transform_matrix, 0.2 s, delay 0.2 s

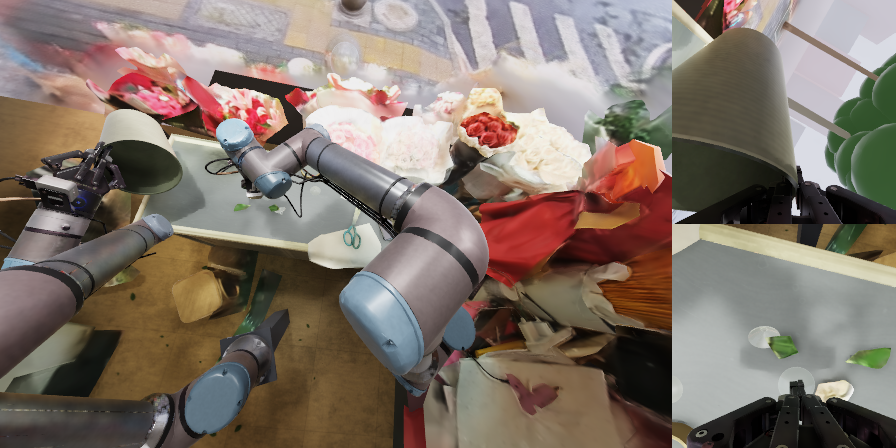R 552 161 66, 0 0 -100, 9 100 0, 1. L 621 487 297, 92 -38 2, 17 45 88, 6. Camera 205 46 773, 24 -16 -96, -22 -97 11
right matrix: -0.996 0.088 0.000 0.552 0.088 0.996 0.003 0.161 0.000 0.003 -1.000 0.066; gripper: 0.001
left matrix: 0.348 0.166 0.923 0.621 0.805 0.452 -0.385 0.487 -0.481 0.876 0.024 0.297; gripper: 0.006

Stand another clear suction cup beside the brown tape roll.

right matrix: -0.996 0.089 -0.002 0.576 0.089 0.996 0.001 0.034 0.002 0.001 -1.000 0.040; gripper: 0.000
left gripper: 0.000
